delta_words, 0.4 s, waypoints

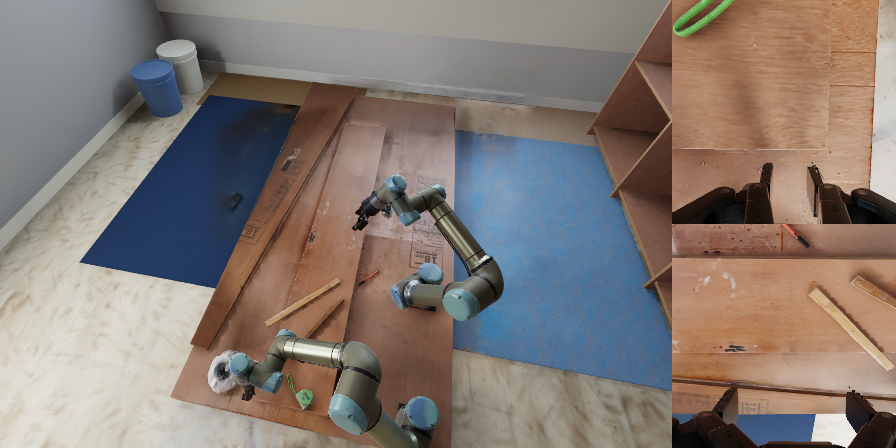R 85 1250 1050, -49 87 10, -21 0 -98, 87. L -344 1636 457, 0 100 0, -20 0 -98, 30. Camera 1669, 0 77 64, 100 0 0

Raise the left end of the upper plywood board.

L right 12 down 18 near 2 tipaway 0 close 1
